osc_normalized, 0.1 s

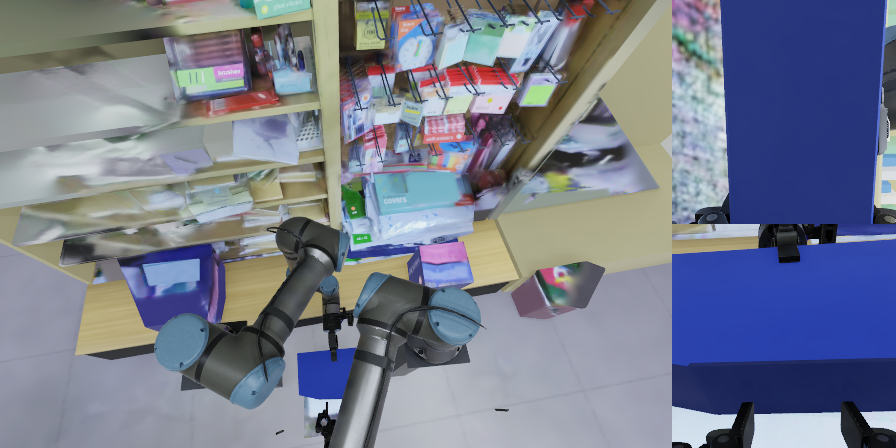R -143 -6 355, 82 -6 -57, -7 -100 0, 60. L 10 -15 359, -100 1 0, 0 4 100, 66. Camera -154 -39 1804, 47 -2 -88, -9 -100 -2

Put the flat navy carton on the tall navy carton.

[-0.015, -0.001, 0.004, 0.000, 0.000, 0.000, -0.38, 0.008, 0.000, 0.010, 0.000, 0.000, 0.000, 0.41]
